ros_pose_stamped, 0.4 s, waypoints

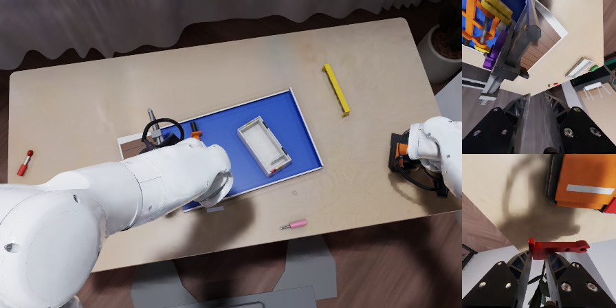R 346 -554 60, -16 -47 -87, 95 -32 -1, 20. L 443 186 209, 37 56 -74, -77 63 9, 22. Camera 172 15 999, 31 -4 -95, -14 -99 0
right_pose: {position: {x: 0.3459, y: -0.5541, z: 0.0598}, orientation: {x: 0.783, y: 0.566, z: -0.211, w: 0.148}}
right_gripper: {position: 0.0196}
left_pose: {position: {x: 0.4434, y: 0.1864, z: 0.2088}, orientation: {x: -0.387, y: 0.849, z: 0.193, w: 0.304}}
left_gripper: {position: 0.0217}

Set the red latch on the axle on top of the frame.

right_pose: {position: {x: 0.3610, y: -0.4807, z: 0.1091}, orientation: {x: 0.852, y: 0.501, z: -0.148, w: 0.039}}
right_gripper: {position: 0.0000}
left_pose: {position: {x: 0.4848, y: 0.2110, z: 0.2149}, orientation: {x: -0.366, y: 0.906, z: 0.001, w: 0.212}}
